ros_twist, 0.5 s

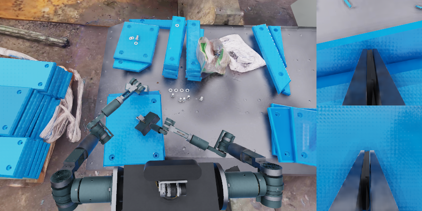R 420 160 128, 50 57 -65, 73 -68 -3, 0. L 623 153 100, 17 -6 -98, -16 -99 3, 0. Camera 27 42 1396, 36 -2 -93, -3 -100 1

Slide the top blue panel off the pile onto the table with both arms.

right_twist: {linear: {x: -0.019, y: -0.001, z: 0.001}, angular: {x: 0.00, y: 0.00, z: 0.00}}
right_gripper: {position: 0.000}
left_twist: {linear: {x: -0.020, y: -0.004, z: 0.005}, angular: {x: 0.01, y: 0.06, z: -0.01}}
left_gripper: {position: 0.000}
